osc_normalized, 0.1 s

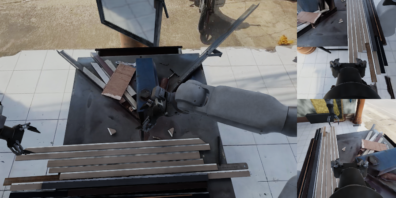R 450 66 122, 10 60 -79, 99 -16 0, 90. L 361 510 48, 2 -37 -93, -100 -7 1, 90. Camera 119 18 875, 49 1 -87, 2 -100 0

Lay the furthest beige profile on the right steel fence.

[-0.069, 0.121, -0.061, -0.038, -0.002, 0.057, -1.00, 0.000, 0.000, 0.000, 0.000, 0.000, 0.000, -1.00]
